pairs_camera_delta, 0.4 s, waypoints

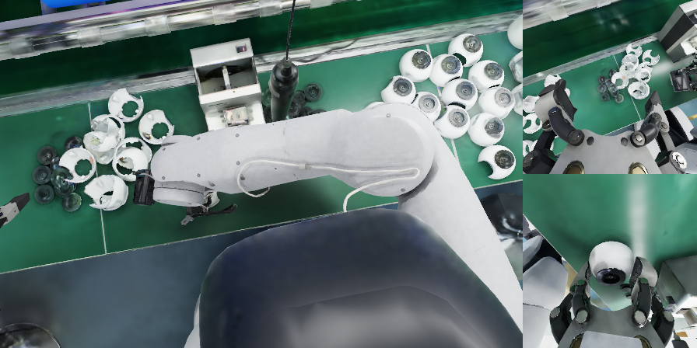R -120 35 880, 0 16 99, 8 -98 16, 71. L -448 18 678, 15 -70 70, 98 21 0, 121. Camera 902, 0 -15 -99

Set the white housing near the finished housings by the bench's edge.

R: position x=+47 y=-6 z=-23 rotation rx=+0.1 ry=+0.0 rz=+1.0 grip=-6
